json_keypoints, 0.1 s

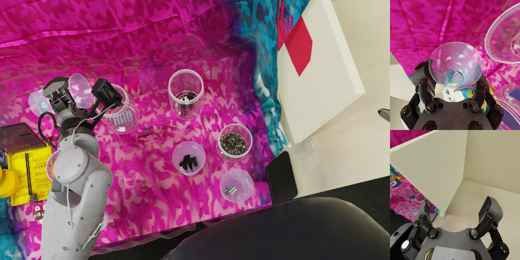R 354 -440 347, 88 39 -28, 40 -92 -2, 121. L 555 260 244, 89 14 -43, -37 -30 -88, 86. Camera 195 36 1046, 25 -6 -97, -23 -97 0
{"right": {"points": [248.5, -486.9, 380.5, 325.7, -375.9, 348.1, 381.9, -504.7, 345.6]}, "left": {"points": [448.1, 243.5, 294.9, 535.5, 243.8, 197.0, 575.2, 275.7, 290.1]}}

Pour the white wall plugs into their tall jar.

{"left": {"points": [448.4, 238.9, 294.2, 538.1, 244.9, 201.7, 573.4, 269.8, 286.0]}}
